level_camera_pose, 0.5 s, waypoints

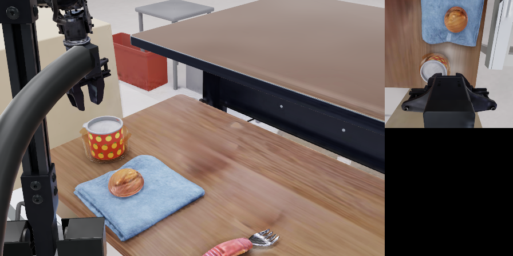R -172 287 596, 1 100 3, -68 3 -73, 24. Camera 418, 0 50 87, 100 0 0
R457572399501600503432503427024

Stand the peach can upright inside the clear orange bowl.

R456571398502600502433503426025
